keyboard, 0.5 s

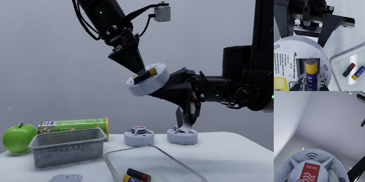R 40 8 390, -99 -3 13, -13 44 -89, 42. L 10 -27 351, 52 79 33, 1 38 -93, 13. Camera 183, 0 4 100, 100 2 0

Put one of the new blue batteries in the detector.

R> x42 L> z15
